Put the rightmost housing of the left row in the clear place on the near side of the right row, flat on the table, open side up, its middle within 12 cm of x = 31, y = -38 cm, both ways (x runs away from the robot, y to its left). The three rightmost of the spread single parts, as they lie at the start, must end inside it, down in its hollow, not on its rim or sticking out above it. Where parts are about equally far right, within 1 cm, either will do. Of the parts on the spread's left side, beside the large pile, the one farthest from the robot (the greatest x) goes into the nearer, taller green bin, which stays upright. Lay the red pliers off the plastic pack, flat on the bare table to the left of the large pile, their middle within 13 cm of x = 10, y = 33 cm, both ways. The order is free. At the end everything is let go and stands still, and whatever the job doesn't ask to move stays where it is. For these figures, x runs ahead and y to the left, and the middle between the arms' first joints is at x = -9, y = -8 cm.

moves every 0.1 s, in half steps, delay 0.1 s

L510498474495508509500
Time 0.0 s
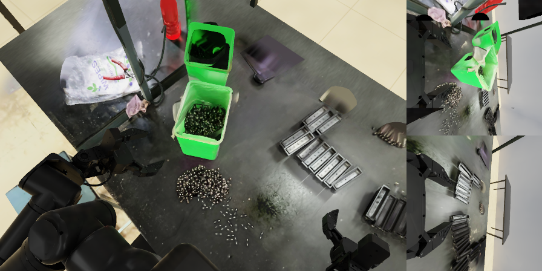C569 R610713268548558566582497443108e542706167 L464717323569559543554498416108e380672222

L519496445491518516500
L535488415490530526500e445444556
L541490395487536534500e437450595
L553490391490542539500
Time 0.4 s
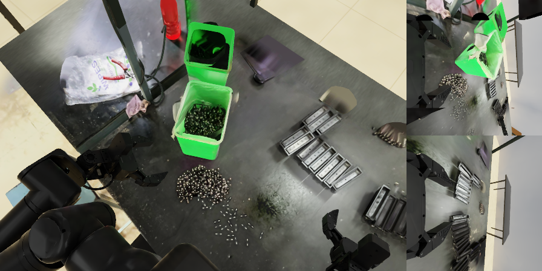C569 R610713268548558566582497443108e542706167 L469717310565571528542497409108e374666231

L562490402494542540500
L573500401493546548500e536396895
L593496397498556554500e642370946
L603500385499562565500e759348947
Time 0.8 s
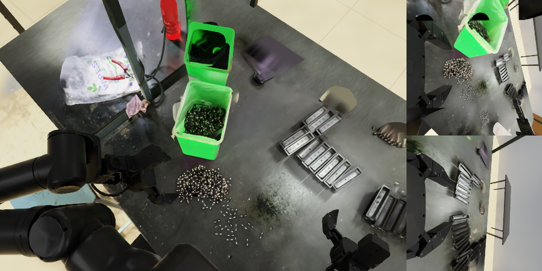C569 R610713268548558566582497443108e542706167 L481715295555583511523497403108e369654270

L617500373499566569500e866350891
L624502371503566570500e933358796
L625504374509566572500e967364690
L609506392515554559500e909388598
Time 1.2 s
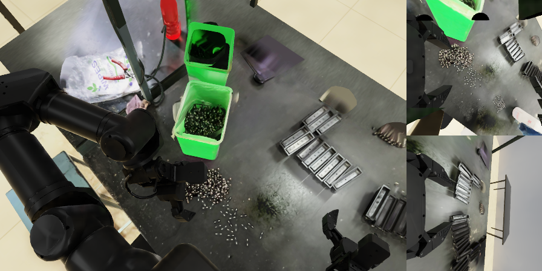C569 R610713268548558566582497443108e542706167 L495715281533594495496496400108e402636318

L596506408515540545500e833416528
L565504439511524526500e709452494
L534504477506508508500e581484488
L511502499
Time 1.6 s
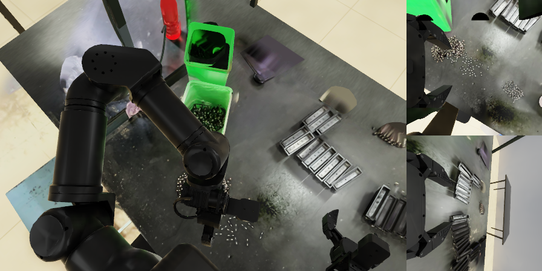C569 R610713268548558566582497443108e542706167 L509716267509599497475499403108e450624328

hold
hold
hold
L505510510500484500488
L513520519501468503488
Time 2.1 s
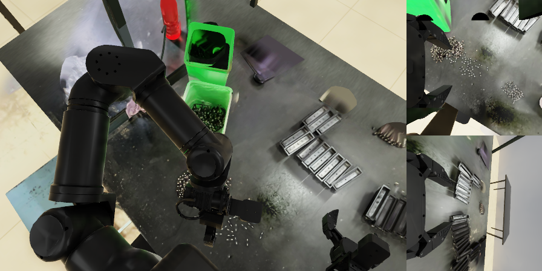C569 R610713268548558566582497443108e542706167 L510717267510600498477500403107e452624328

L516532528500452506471
L523540534498440506476
L522544538498436506464
L520544538498436508475
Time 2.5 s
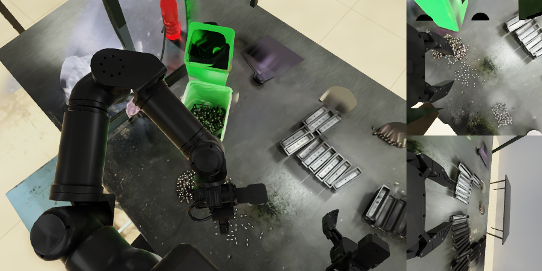C569 R610713268548558566582497443108e542706167 L514723273507600501514500401078e451628329

L522542536498436508464
L524542539498436506475
L522542536496438505461
L521542534496442505471
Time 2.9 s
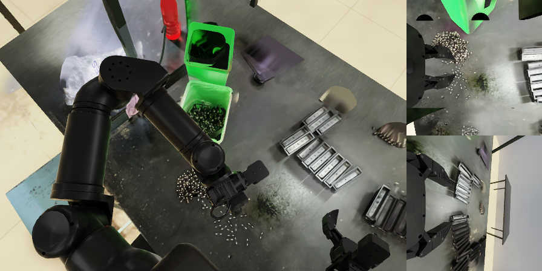C569 R610713268548558566582497443108e542706167 L520731281502600501557500418039e450635330

L514538523497460503481
L509532511497476501493
L505522504498490499500
L500512500
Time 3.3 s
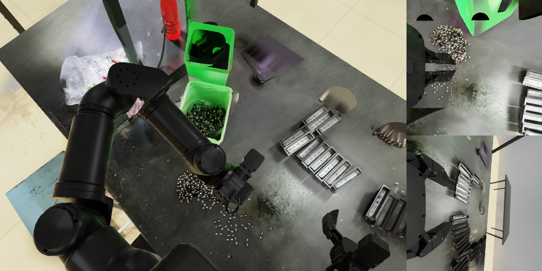C569 R610713268548558566582497443108e542706167 L522738286500600500576500435016e451641329

L500504500
Le498510499
Le498510499
hold
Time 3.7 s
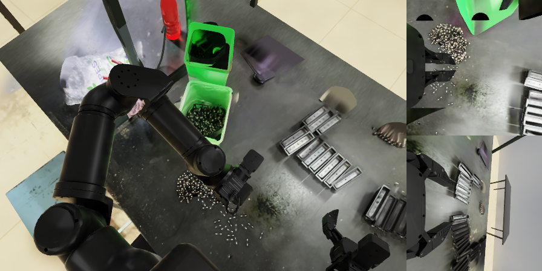C569 R610713268548558566582497443108e542706167 L522739286500600499576499435016e451642329

hold
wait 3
L503512503
L507524504
L507536504
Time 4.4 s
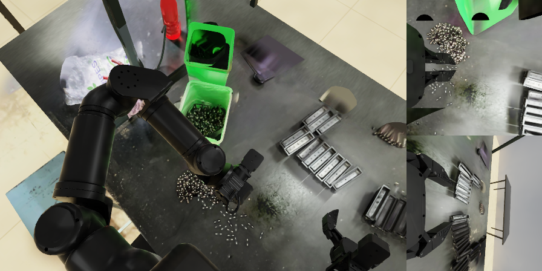C569 R610713268548558566582497443108e542706167 L523740286501600500576499435016e451643329

L507540504
L503534503
L500526500
L501516498
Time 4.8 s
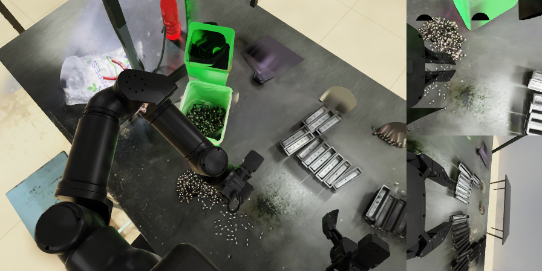C569 R610713268548558566582497443108e542706167 L524747288501600500576499436016e453646328

L499510497e501516498
L499508497e499514497
L496506499
L496502499
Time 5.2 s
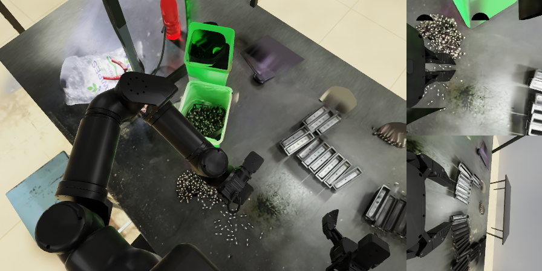C569 R610713268548558566582497443108e542706167 L525748287501600500576499435016e453648328

L496502499
L496502499
L496502499
L496502499
L496502499
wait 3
L500500500499498502484
L500500500499498502484
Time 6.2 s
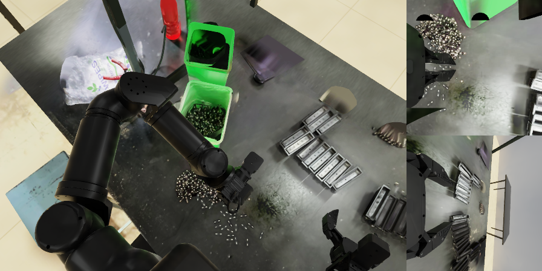C569 R610713268548558566582497443108e542706167 L524749287500600500576499435013e453648328

L504498499500500500490
L504498501501500498491
L504500501501500498491
L504500499
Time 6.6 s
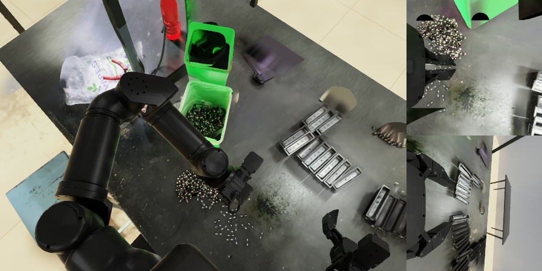C569 R610713268548558566582497443108e542706167 L524749287500600500577500436010e453648328

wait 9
L502476501
L501454503
L510422514501512498491
L514402523501522498491
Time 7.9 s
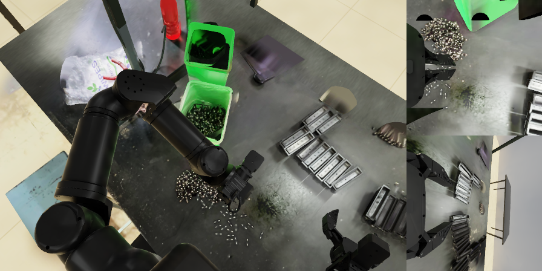C569 R610713268548558566582497443108e542706167 L524743287499600499576500435009e452645329

L524388543504534495491
L531384556506542494491
L533382563504544493491
L533382561504546493491
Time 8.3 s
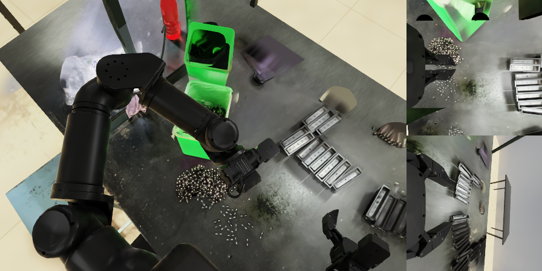C569 R610713268548558566582497443108e542706167 L527723294501600500555500417009e450633329

L520388565504548493491
L505392564502552492491
L481402574502554492491
L465408573503556490491
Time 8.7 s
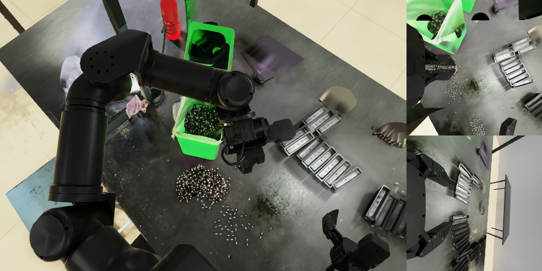C569 R610713268548558566582497443108e542706167 L528702306504600500520499402009e450622328

L453418576500552492491
L450424572498548493491e436416482
L430432591501542496491e407422483
L402434618503538499491e376438482
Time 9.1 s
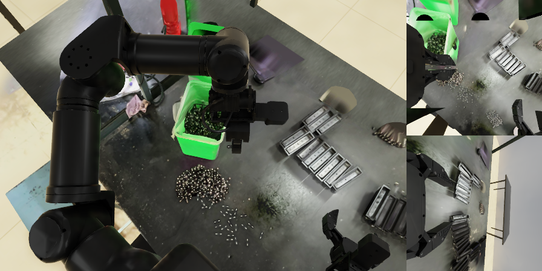C569 R610713268548558566582497443108e542706167 L522692316509600498492498400009e445617328

L383442640502528501491e358450479
L371446652502522501491e349460474
L371474640501518503491e360480477
L375504620501516504491e378502481
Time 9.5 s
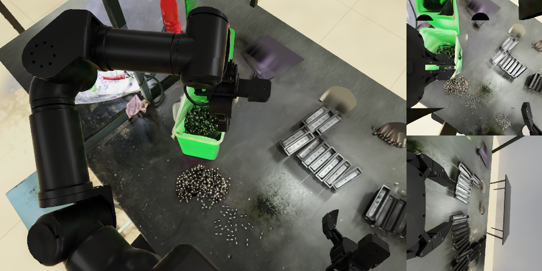C569 R610713268548558566582497443108e542706167 L513689333512599498483500401009e433612326

L400554578498512506491e414526492
L441592534497504503491e457540503
L477594506
L494580500
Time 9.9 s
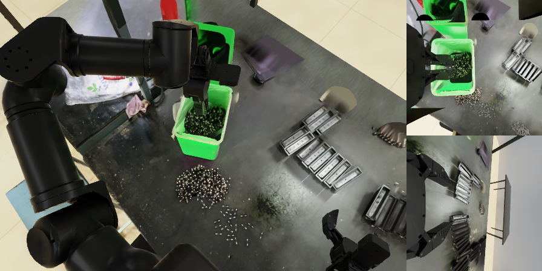C569 R610713268548558566582497443108e542706167 L498700347510599498478500403009e419616325

L496562499
L496548499
L500528500
L501516498
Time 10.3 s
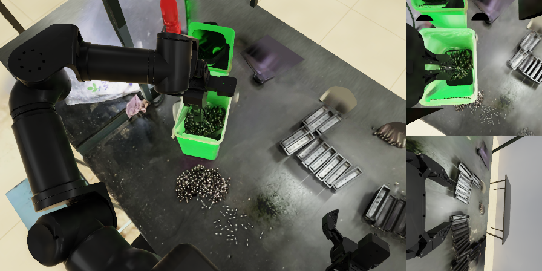C569 R610713268548558566582497443108e542706167 L497712347510599497477500403009e419621326

L502504501
hold
L502496501
hold
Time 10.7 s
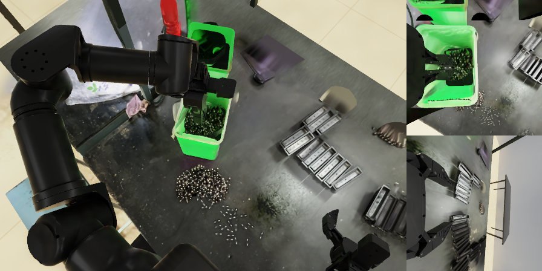C569 R610713268548558566582497443108e542706167 L497714346510599497478499403009e419622327

hold
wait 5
L500498500500500500518
L500498500500500500518
L500498500500500500515
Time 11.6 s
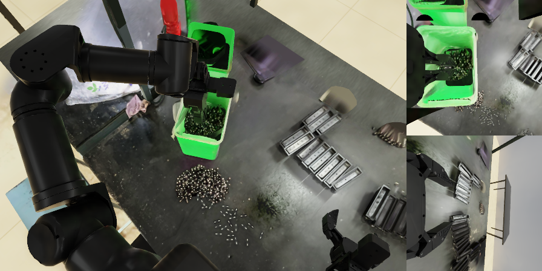C569 R610713268548558566582497443108e542706167 L497713346510599497478500403015e419622327

L500500500499500502506
hold
hold
hold
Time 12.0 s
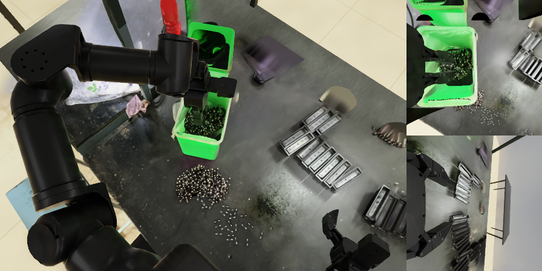C569 R610713268548558566582497443108e542706167 L497713346510600497478499403025e420621327

hold
L498476499501500498500
L500448500499500496500
L503414503500500492500
L503396505501500490500
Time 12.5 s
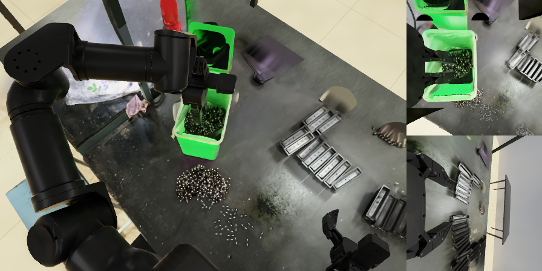C569 R610713268548558566582497443108e542706167 L497706346511599496478498402025e417620325

L489398503502498486500
L475410500503496484500
L437446493507492479519
L409474488510488474519
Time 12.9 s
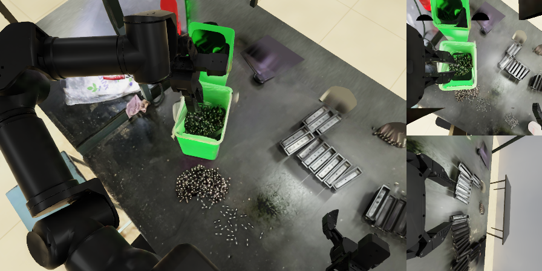C569 R610713268548558566582497443108e542706167 L492688346521598498480502402027e406621320

L392494477509486471515
L395496475511486470506
L388504478511484472500e411670363
L377512485510480476500e424628342
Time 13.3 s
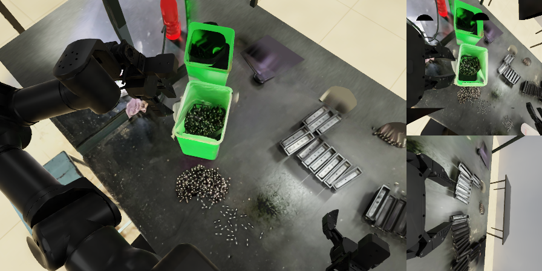C569 R610713268548558566582497443108e542706167 L472686344538592508491512401044e383648304

L381526507507480490500
L390538524506484500500
L391546533505484506500
L392550538502482507500
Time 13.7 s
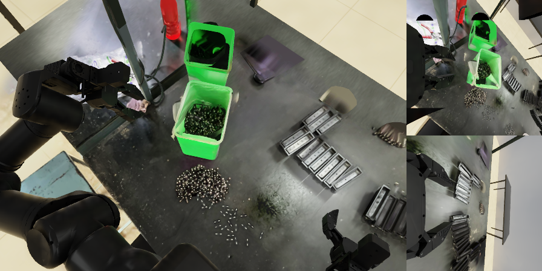C569 R610713268548558566582497443108e542706167 L448692346543589518504518402044e372665279

L395552543500484506500
L397554548500484506500e487486462
L404554560498484508500e488476492
L408556566493486510500
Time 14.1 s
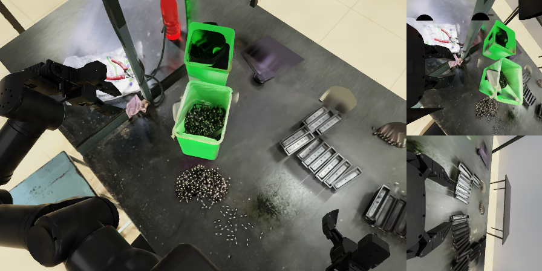C569 R610713268548558566582497443108e542706167 L428702356536590523514519403044e370665270

L417558572491488510500
L420560576491488510500
L426558582491488508500
L431554587491488508500
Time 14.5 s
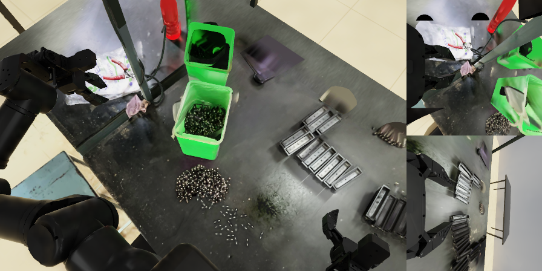C569 R610713268548558566582497443108e542706167 L412713371529594520521514403044e371661278

L445552596492490504500
L456550601495490503500
L463546599497492503500
L466544594497494503500
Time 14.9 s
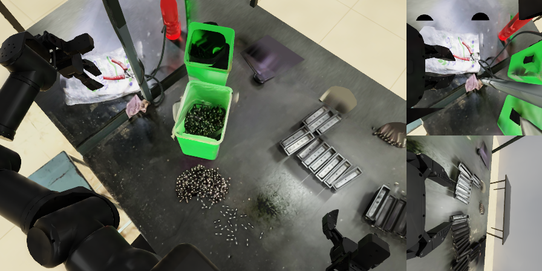C569 R610713268548558566582497443108e542706167 L402723391525595518527511404044e378654296

L473540567497494503500
L467536540498494506500
L475530513498498506500
L470522501498500512500
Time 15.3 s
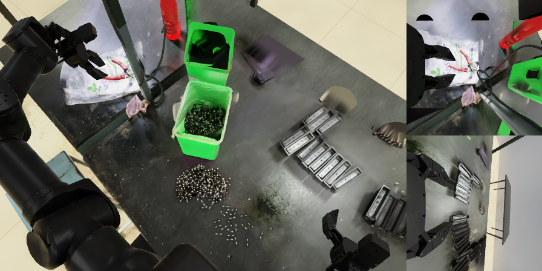C569 R610713268548558566582497443108e542706167 L401729404527595518530510405044e389643312

L485514495
hold
hold
hold
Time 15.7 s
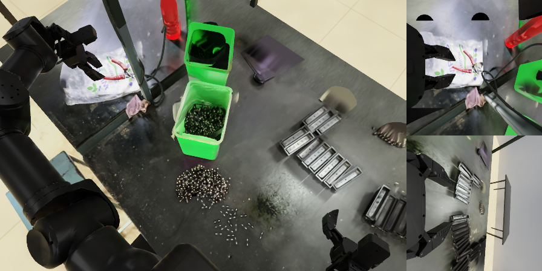C569 R610713268548558566582497443108e542706167 L399731403523596517530510405044e391641314

hold
L512508502
L523516501
L532528497
L537538497
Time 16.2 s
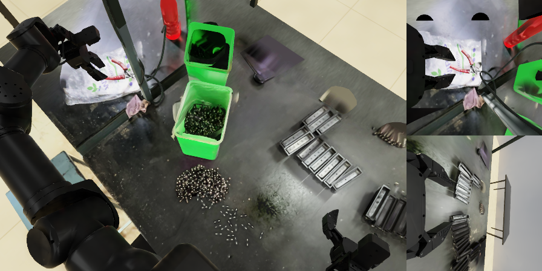C569 R610713268548558566582497443108e542706167 L402733404524595518530511405044e393641315

L528544498
L517548499
L502542501
L496536499
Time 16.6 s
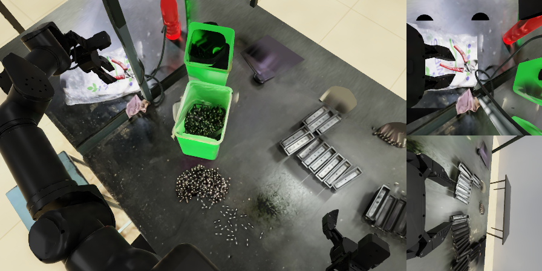C569 R610713268548558566582497443108e542706167 L408740405524595518530510405044e399641319

L498520499
L498512499
L500504500500500500460
L500502500500500500460
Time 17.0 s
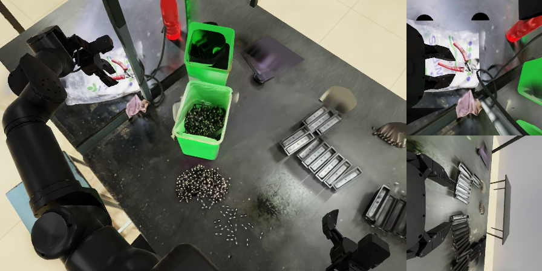C569 R610713268548558566582497443108e542706167 L408744405523596517530510405040e402644321

L500500500500500500465
L500500500500500500478
L500500500500500500478
L500500500500500500478
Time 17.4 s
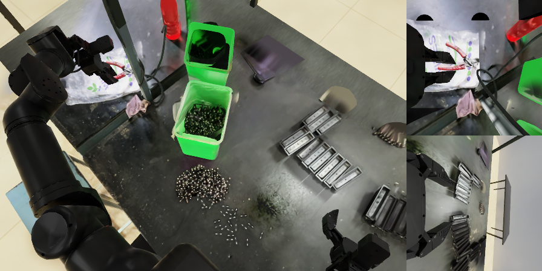C569 R610713268548558566582497443108e542706167 L408744405523596517529510405022e401643320

L496480499
L491462495
L483450482
L497464482
L513472477501500490490
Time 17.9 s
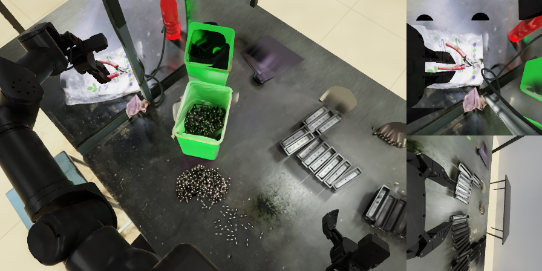C569 R610713268548558566582497443108e542706167 L402739402520597516529510405022e393642315

L511464485502500492490
L492464458505496491490
L476460428506500494490
L458470401504498493490
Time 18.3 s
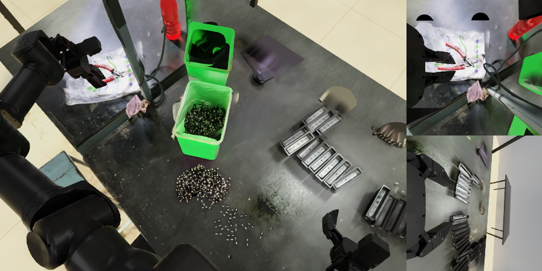C569 R610713268548558566582497443108e542706167 L399735392521596516529509405022e381653301

L454472398
L476482396
L499490397
L538498397
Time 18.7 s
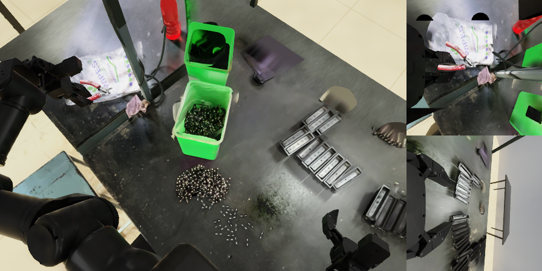C569 R610713268548558566582497443108e542706167 L392732371524596517530510405022e371662277

L561504398
L578506399
L578508399e495498423
L578512397e497494428
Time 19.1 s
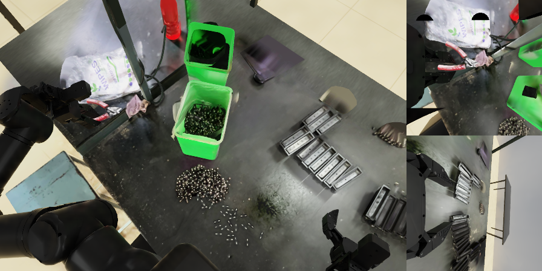C569 R610713268548558566582497443108e542706167 L403733351523596518531510405022e368664258

L579512395
L579512395
L578512397
L568520408
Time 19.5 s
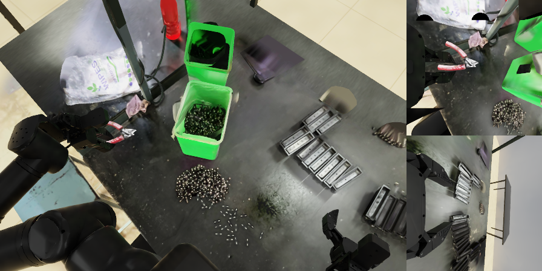C569 R610713268548558566582497443108e542706167 L418735330523596518530510405022e368664245

L560528422
L545538443
L536542457
L521538473
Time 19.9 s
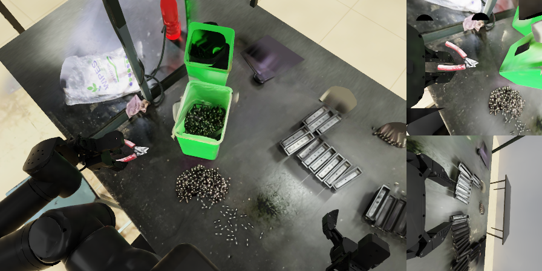C569 R610713268548558566582497443108e542706167 L428742317523596518530511405022e370664237

L512532483
L504520495
L503510499
L501502503
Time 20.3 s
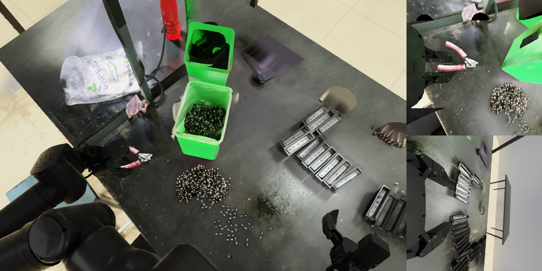C569 R610713268548558566582497443108e542706167 L430747314524596517530510405022e371665236

hold
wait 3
L501498503500500500518
L501498503500500500518
L495474496500500500519
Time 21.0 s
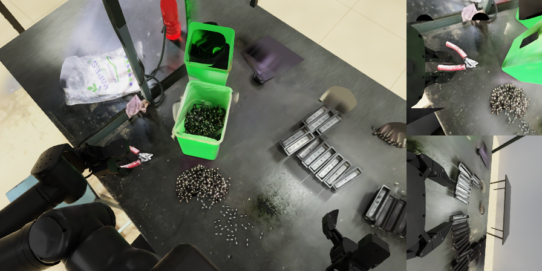C569 R610713268548558566582497443108e542706167 L431747314524596517530510405028e371665236

L488450490500500500510
L481428486500500500537
L478418485500500500534
L480436490501500503525
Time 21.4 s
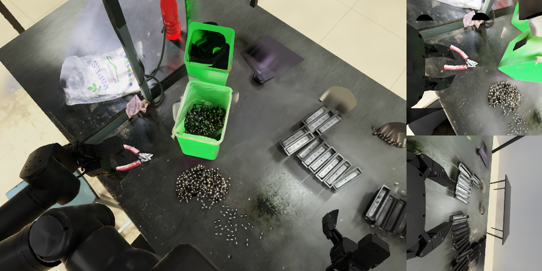C569 R610713268548558566582497443108e542706167 L428737312524596517529509405057e371662232

L487460494501500503509
L495482494
L499494497
hold
